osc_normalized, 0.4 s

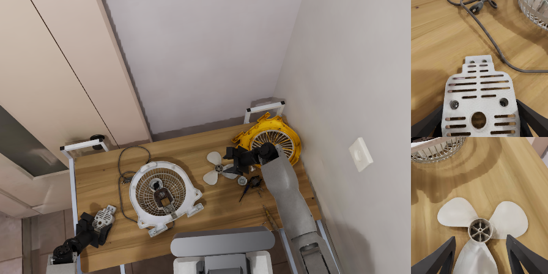R 558 -78 69, 8 77 -64, 99 -10 0, 56. L 371 430 23, 65 -46 -61, -49 -86 12, 72. Camera 60 27 1429, 42 -2 -91, -8 -100 -1

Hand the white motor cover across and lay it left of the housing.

[-0.001, 0.020, -0.042, 0.001, -0.004, 0.008, -0.25, 0.005, -0.001, 0.004, 0.001, 0.007, 0.004, -0.89]
